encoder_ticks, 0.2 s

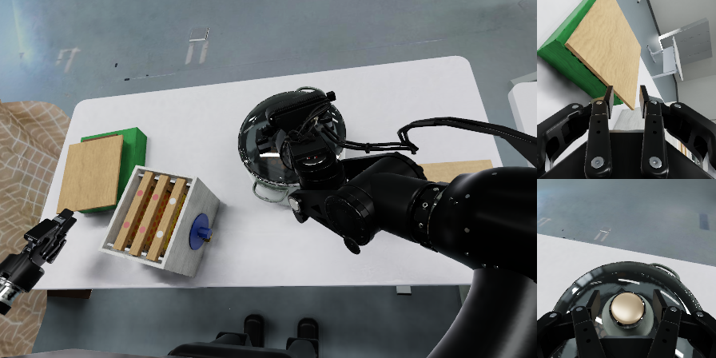R joints 90 -27 -26 91 -58 -13 -28, 525 -98 195, 78 30 -55, 36 -93 -1, 65. L joints 3 68 -22 -96 32 24 -44, 309 393 129, 93 -17 -34, 23 -46 86, 34. Camera 166 -195 726, 38 20 -90, 10 -98 -18
3072,1741,1756,3081,1384,1905,1729,65,2077,2816,1797,961,2409,2321,1548,34

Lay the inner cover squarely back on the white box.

3074,1742,1755,3080,1385,1905,1727,66,2191,2757,1667,993,2427,2293,1543,34
